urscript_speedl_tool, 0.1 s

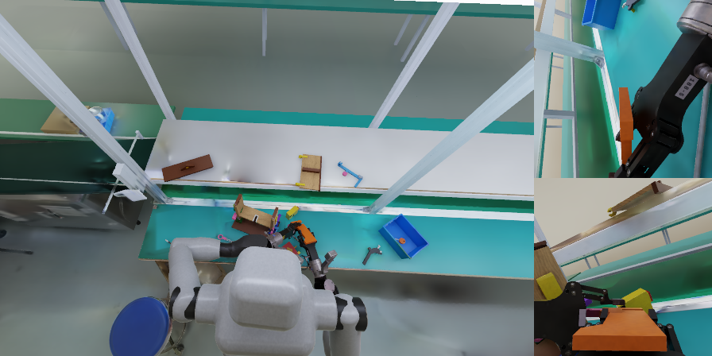R 205 1096 306, -28 -13 95, 87 38 31, 48. L 171 1100 332, 73 45 50, -21 86 -47, 28. Camera 1196, 1 87 49, 100 -2 0

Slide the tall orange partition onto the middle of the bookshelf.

speedl(in_tool([0.000, 0.000, 0.000, 0.00, 0.00, 0.00]), a=5) # right
rq_move(237) # right
speedl(in_tool([-0.011, 0.009, -0.115, 0.00, 0.00, 0.00]), a=5) # left
rq_move(149) # left
